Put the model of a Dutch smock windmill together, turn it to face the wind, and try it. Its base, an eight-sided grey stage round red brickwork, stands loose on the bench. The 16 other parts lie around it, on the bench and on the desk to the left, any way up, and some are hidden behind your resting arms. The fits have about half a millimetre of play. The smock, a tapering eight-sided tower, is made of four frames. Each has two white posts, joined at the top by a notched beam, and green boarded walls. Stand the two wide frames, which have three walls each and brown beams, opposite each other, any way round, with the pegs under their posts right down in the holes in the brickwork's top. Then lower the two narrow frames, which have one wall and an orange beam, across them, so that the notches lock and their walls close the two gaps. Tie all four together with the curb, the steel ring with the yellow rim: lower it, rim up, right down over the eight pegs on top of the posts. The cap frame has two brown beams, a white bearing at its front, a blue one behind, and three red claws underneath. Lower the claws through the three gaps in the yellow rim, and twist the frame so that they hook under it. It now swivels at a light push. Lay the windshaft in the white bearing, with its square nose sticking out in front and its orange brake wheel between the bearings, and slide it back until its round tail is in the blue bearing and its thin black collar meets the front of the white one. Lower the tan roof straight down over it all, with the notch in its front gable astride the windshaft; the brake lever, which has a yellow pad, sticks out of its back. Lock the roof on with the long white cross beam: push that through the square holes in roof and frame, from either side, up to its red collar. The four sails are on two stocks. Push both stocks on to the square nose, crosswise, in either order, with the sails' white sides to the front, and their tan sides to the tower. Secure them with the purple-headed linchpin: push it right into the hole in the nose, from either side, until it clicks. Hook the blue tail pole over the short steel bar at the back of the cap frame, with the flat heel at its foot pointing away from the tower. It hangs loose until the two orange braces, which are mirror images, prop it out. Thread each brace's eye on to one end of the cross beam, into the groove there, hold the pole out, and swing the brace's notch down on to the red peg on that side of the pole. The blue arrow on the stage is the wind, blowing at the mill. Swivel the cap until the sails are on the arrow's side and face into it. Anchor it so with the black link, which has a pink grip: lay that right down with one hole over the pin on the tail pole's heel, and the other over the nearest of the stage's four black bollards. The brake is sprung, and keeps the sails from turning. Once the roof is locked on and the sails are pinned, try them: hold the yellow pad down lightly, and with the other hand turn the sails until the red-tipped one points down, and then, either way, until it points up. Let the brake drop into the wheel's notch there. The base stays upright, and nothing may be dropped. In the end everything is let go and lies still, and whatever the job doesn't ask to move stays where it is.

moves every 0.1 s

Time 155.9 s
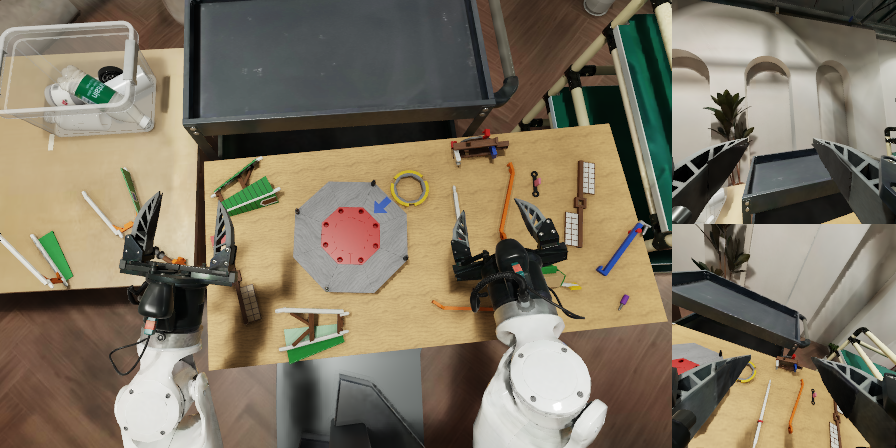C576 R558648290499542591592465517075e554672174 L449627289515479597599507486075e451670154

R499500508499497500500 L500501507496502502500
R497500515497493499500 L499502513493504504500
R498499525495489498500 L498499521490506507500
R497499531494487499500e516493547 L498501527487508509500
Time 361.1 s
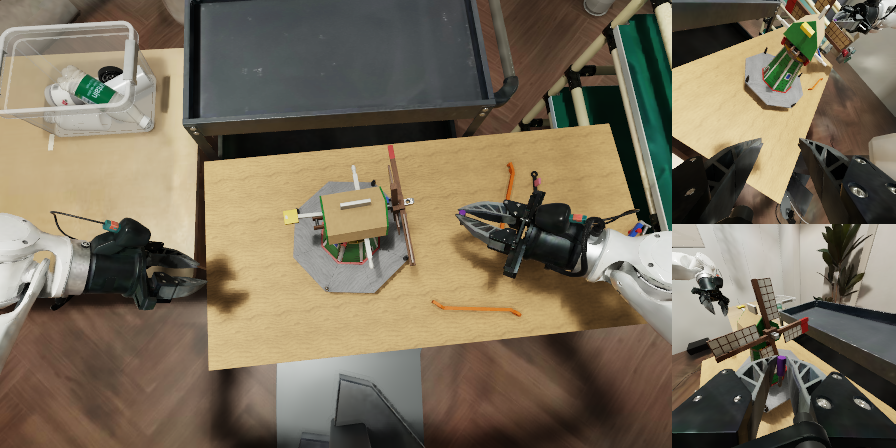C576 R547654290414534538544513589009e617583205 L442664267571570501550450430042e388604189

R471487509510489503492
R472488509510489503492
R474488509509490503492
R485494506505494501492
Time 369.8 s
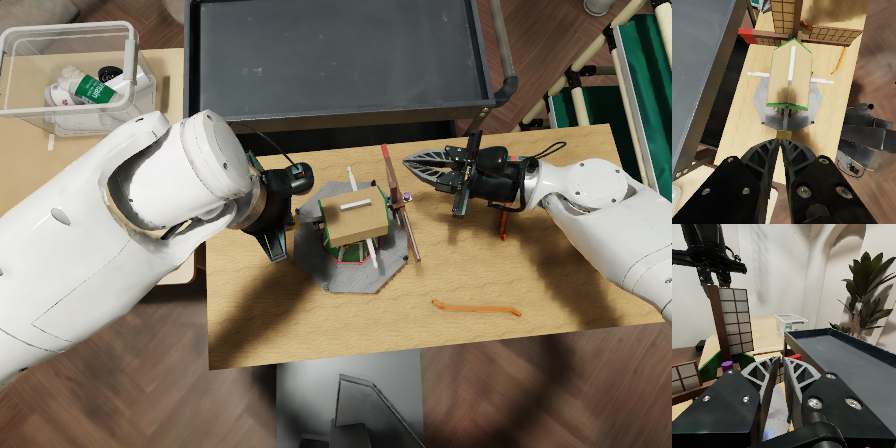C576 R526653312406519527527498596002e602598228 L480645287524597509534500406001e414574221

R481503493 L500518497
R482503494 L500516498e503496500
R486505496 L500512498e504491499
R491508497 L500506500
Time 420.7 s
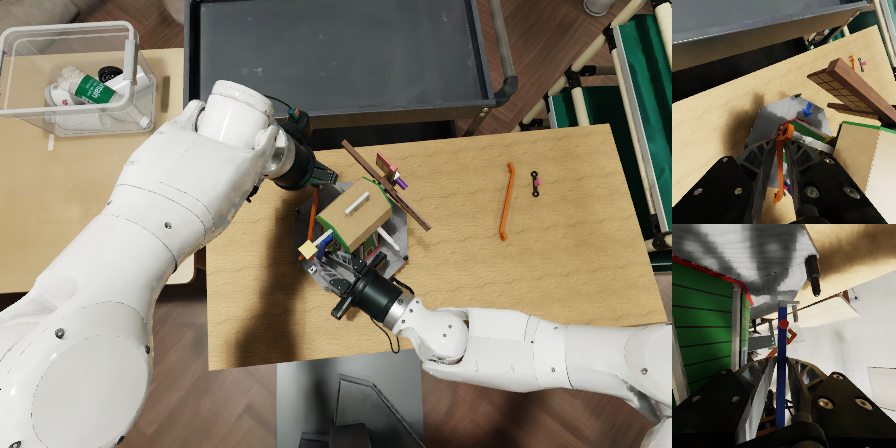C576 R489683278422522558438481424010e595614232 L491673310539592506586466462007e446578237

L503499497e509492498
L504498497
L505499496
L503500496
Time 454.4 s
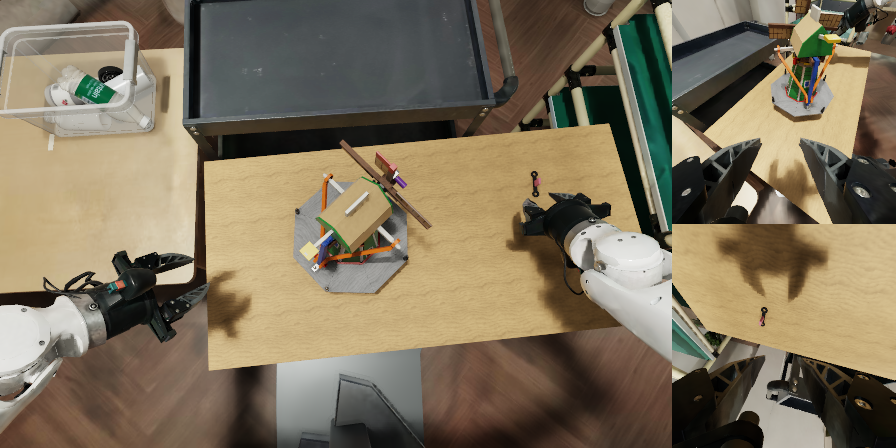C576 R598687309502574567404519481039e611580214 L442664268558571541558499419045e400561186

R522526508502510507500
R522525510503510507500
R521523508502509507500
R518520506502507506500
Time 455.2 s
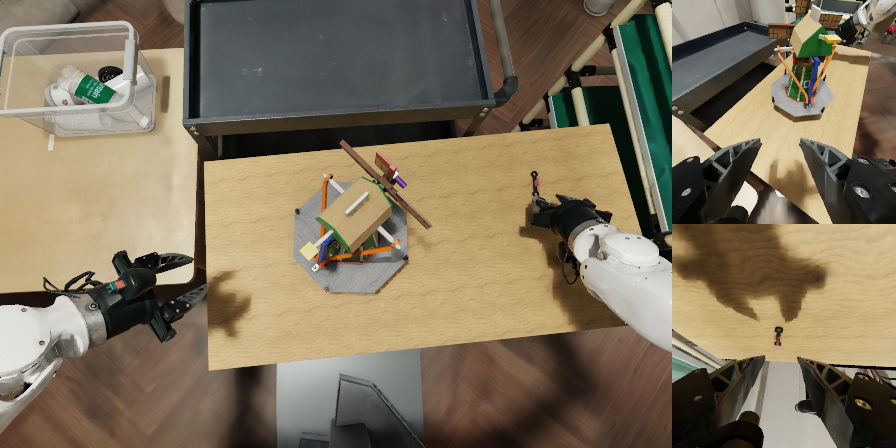C576 R611701314504572570400506500039e611594219 L442664268558571541558499419045e400561186

R506507504501503503500
R505505503501503502500
R503504503
R503504503501502501500
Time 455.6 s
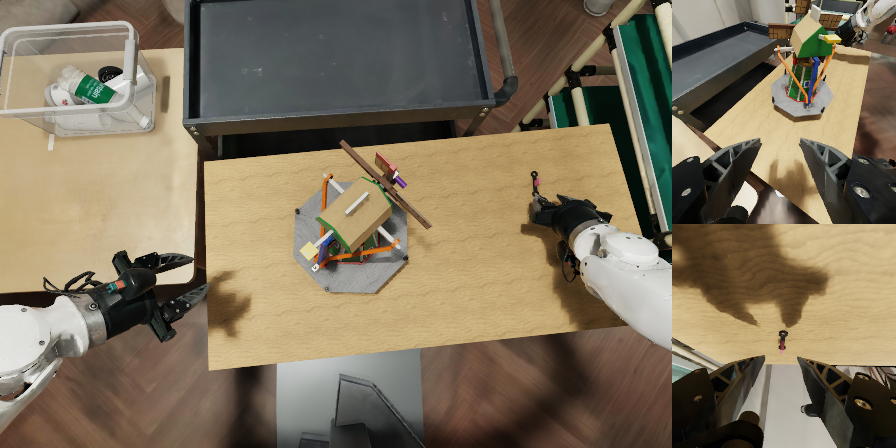C576 R613703315505571570400503503039e610596220 L442664268558571541558499419045e400561186

R503504503501502502500
R503505502
R503503502500502501500
R501501501
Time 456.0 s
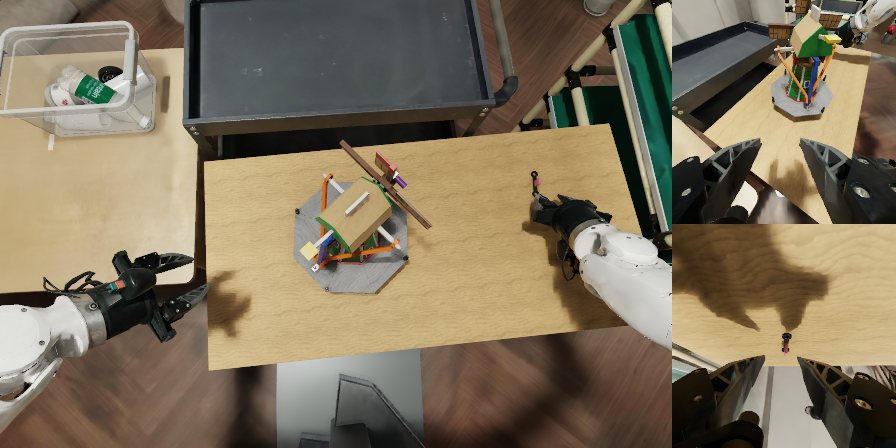C576 R614705316505571570400502506039e610598220 L442664268558571541558499419045e400561186

hold
hold
hold
R498509510501499501486
R497519520501499500486
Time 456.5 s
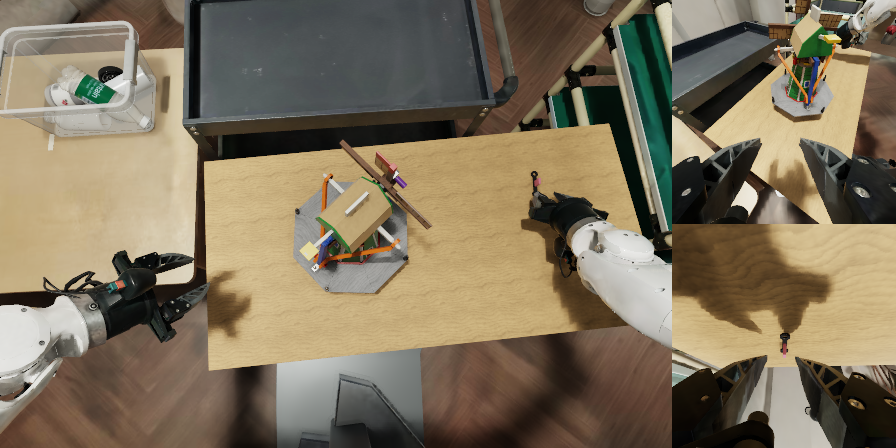C576 R613707319504571571400501505031e608601222 L442664268558571541558499419045e400561186

R499521521500500499492
R502519519
R503513513
R502507508
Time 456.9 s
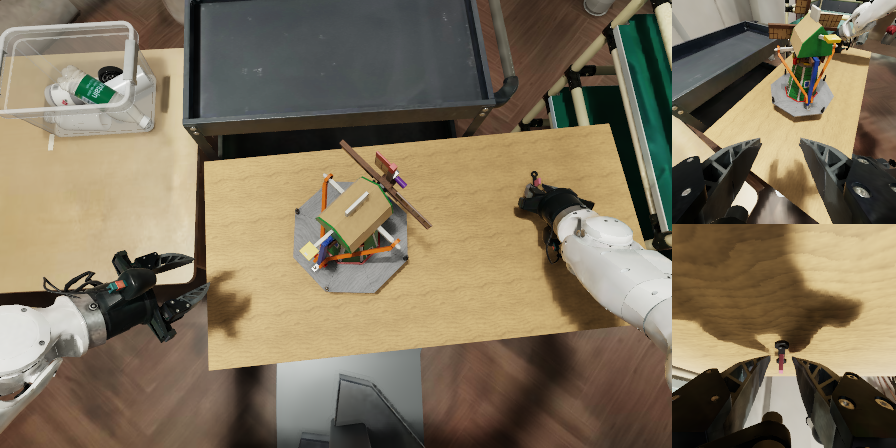C576 R613714326505571571400502505027e601609228 L442664268558570541558499419045e400561186

R502502504
R500501502
R500501501500500501473
R499500500500499501473
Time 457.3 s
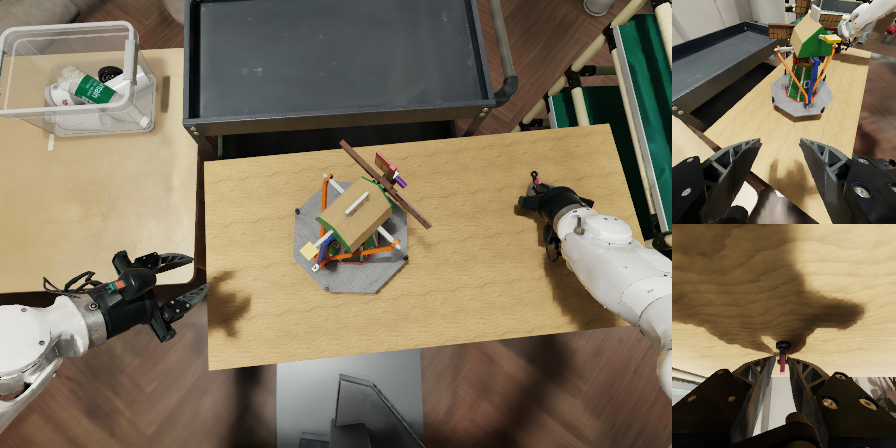C576 R613715326504571571400501505009e601611228 L442664268558570541558499419045e400561186

R500500500500500500487
hold
hold
hold
R499488500
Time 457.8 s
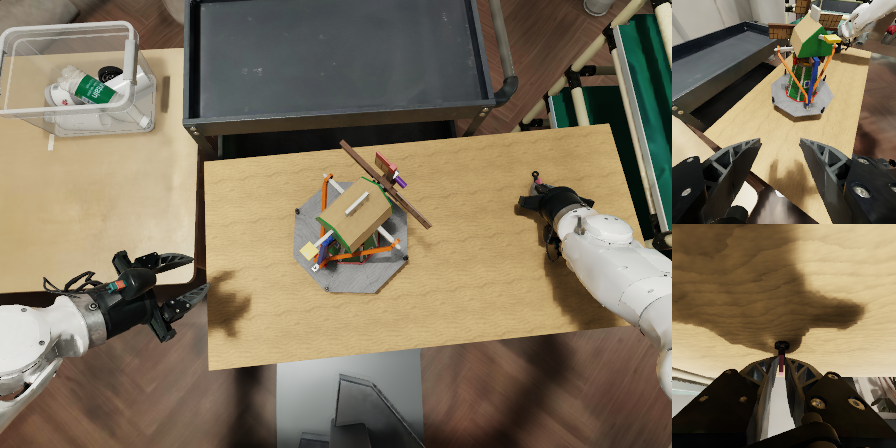C576 R613714326505571570400501505005e601610228 L442664268558570541558499419045e400561186

R499477500
R501471501
R500473499
R500485499
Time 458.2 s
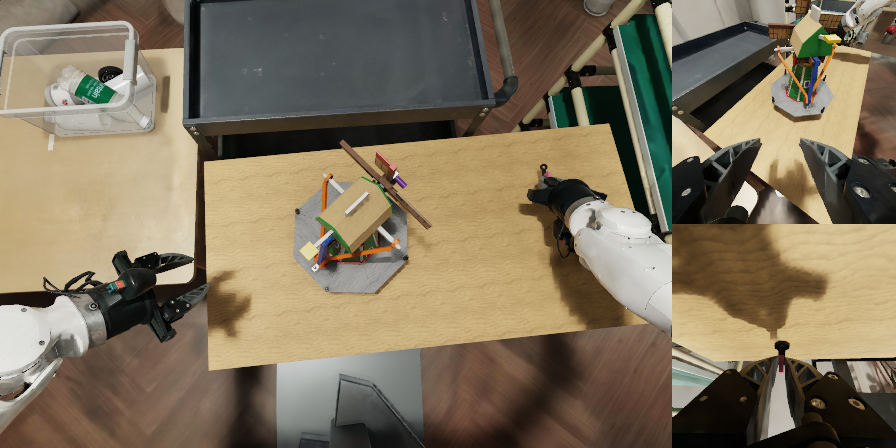C576 R613704327505570571400501505005e604602226 L442664268558570541558500419045e400561186

R500496499
R501502498
R502501499
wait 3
R496498493498499501496
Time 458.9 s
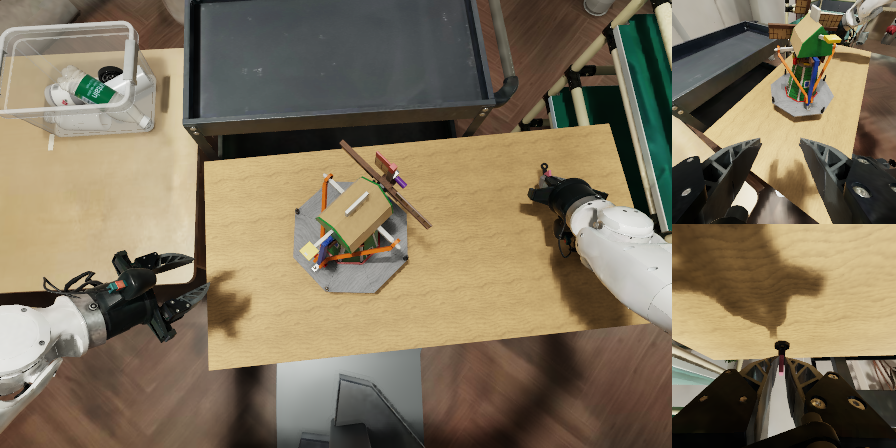C576 R613703326504571570400501505005e605600225 L442664268558570541558499419045e400561186

R490496488496499502496
R482492482495499504496
R476491478493498505496
R475491476492498506496
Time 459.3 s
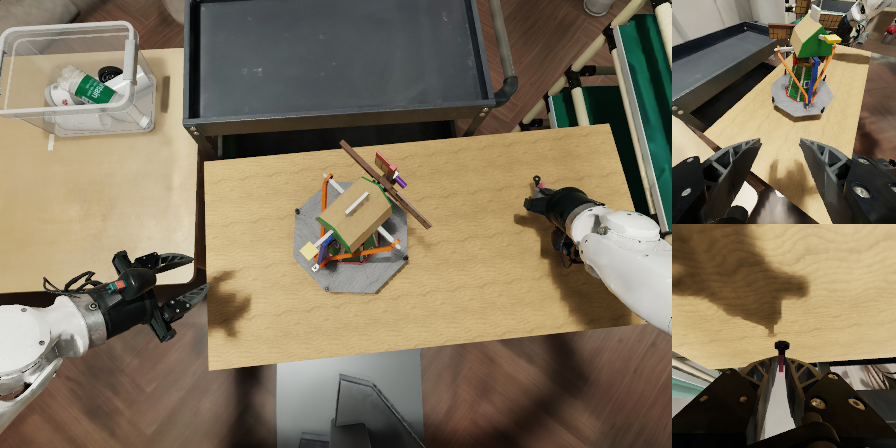C576 R606701318499578563400496503005e609594221 L442664268558570541558500419045e400561186

R474489477493498506496
R475489477493499505496
R474490477493498505496
R473490477494498505496e510493483
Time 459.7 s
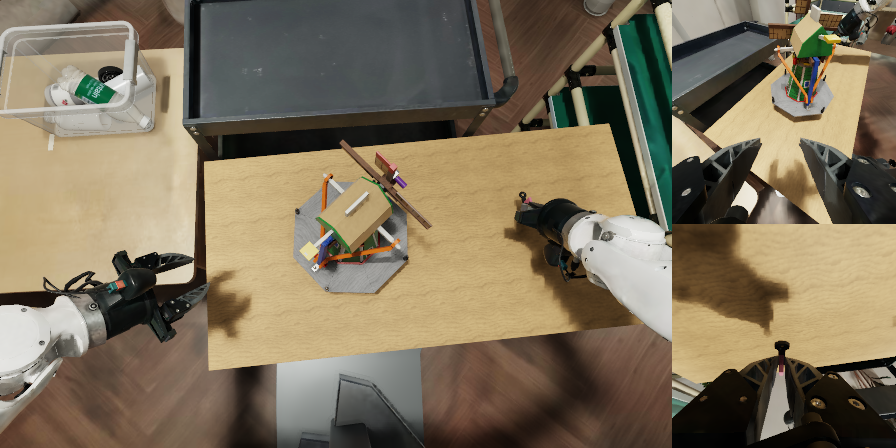C576 R596697307492584554401489502005e612588216 L442664268558570541558500419045e400561186

R475491477494498505496e510496482
R472490479495497505496
R472489481496497504496
R471491479495497504496
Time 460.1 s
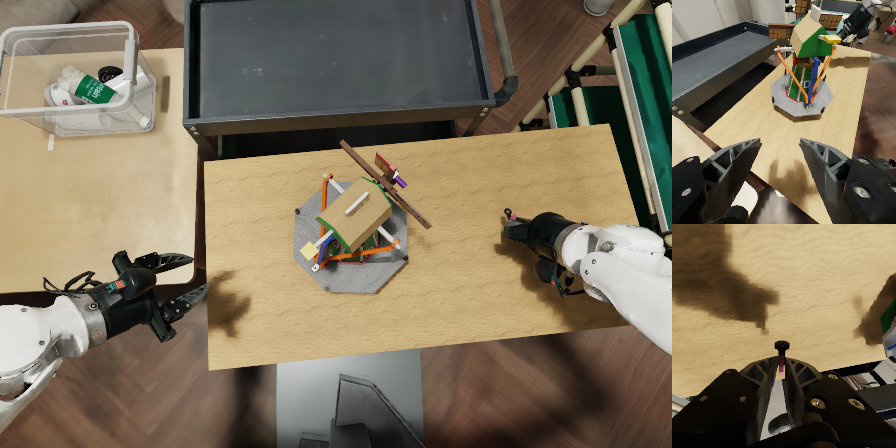C576 R586693298485587546401483500005e616586210 L442664268558570541558500419045e400561186

R471492479495497503496
R471492480497497503496
R471493480497497503496
R470495480498496502496
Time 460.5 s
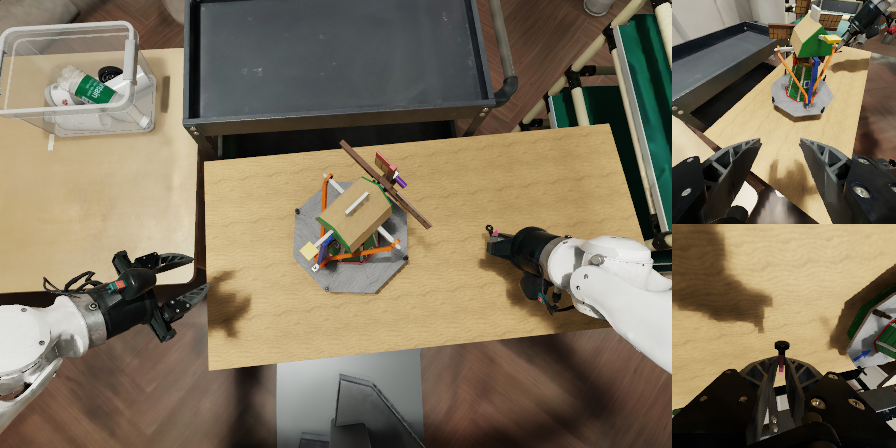C576 R574690289480589541402480496005e617585207 L442664268558570541558500419045e400561186

R468494482499495501496e504503493
R468495483499495501496e503504495
R467494485500495501496
R467495485501495501496
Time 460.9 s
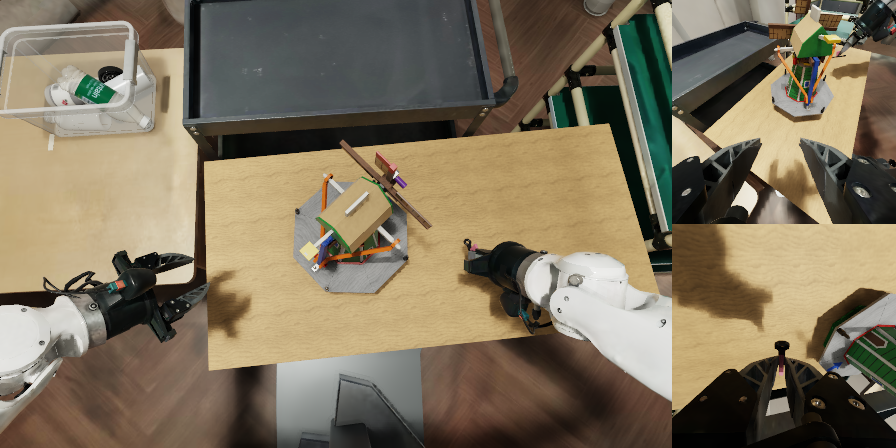C576 R562689282477589539403479490005e618585206 L442664268558570541558500419045e400561186

R466494485501495501496
R465494486500494500496
R465494487500494500496
R466495488500495500496
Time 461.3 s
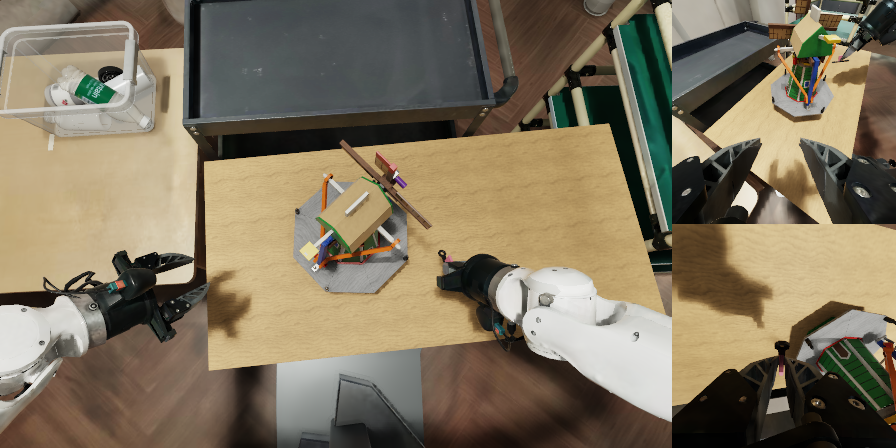C576 R549687276474589537404479483005e615583209 L442664268558570541558500419045e400561186

R466496487500495500496
R465495488500494500496e492501513
R465496489500494500496e491502514
R464496491502494501496
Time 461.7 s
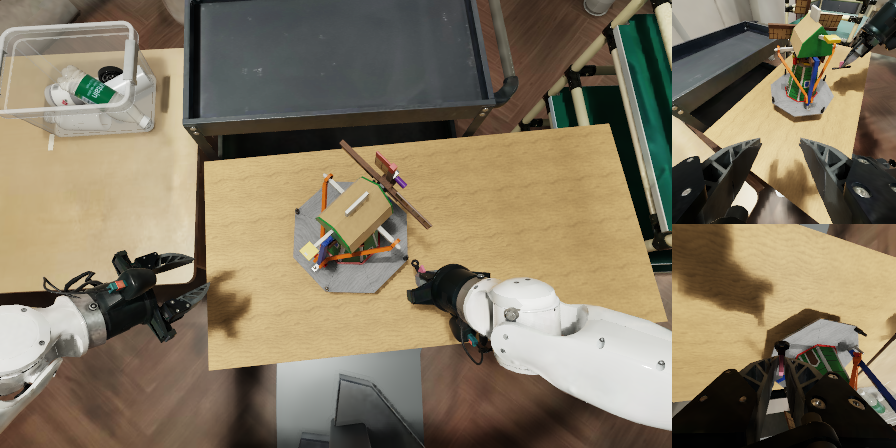C576 R535685271472589536405480476005e611583216 L442664268558570541558500419045e400561186

R464497491503494500496
R464498492504493499496
R463499494504493500496
R464500495506493500496
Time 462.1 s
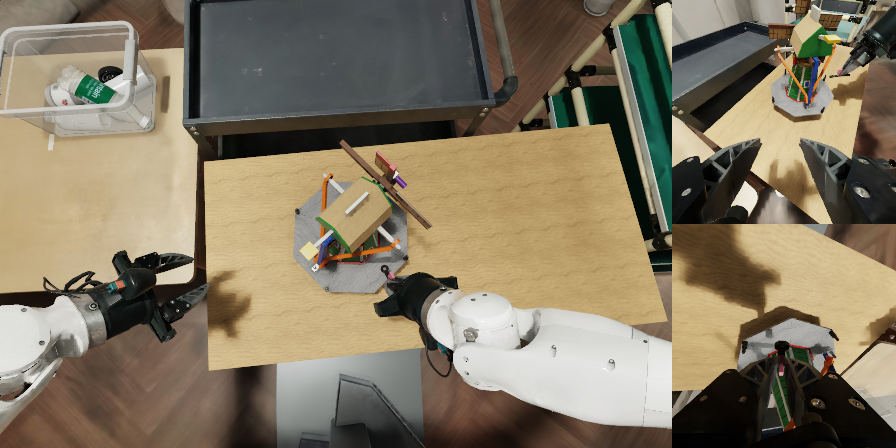C576 R521684268469587539408482466005e603582224 L442664268558570541558500419045e400561186

R464500496507493499496
R464502497508492499496
R464502499509492499496e477512521
R465503499509493499496e475514521
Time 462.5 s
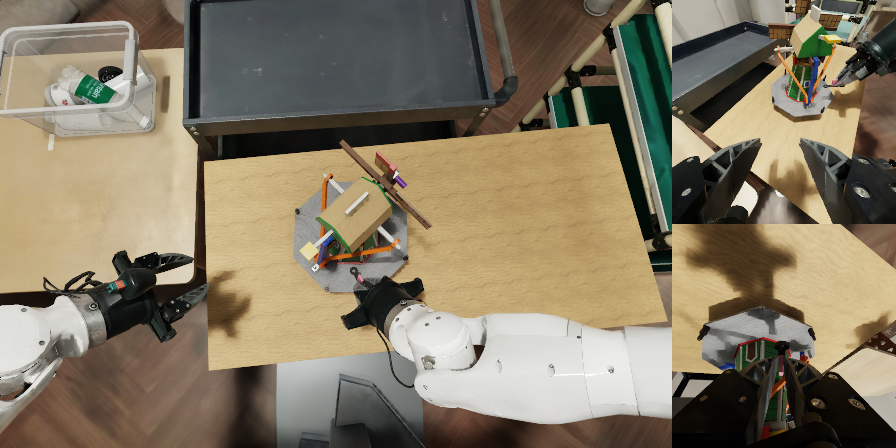C576 R506685267466582546412489454005e592585233 L442664268558570541558500419045e400561186

R465502501510493499496
R479501501506496499496
R483501501504496500496
R481501503506496500496
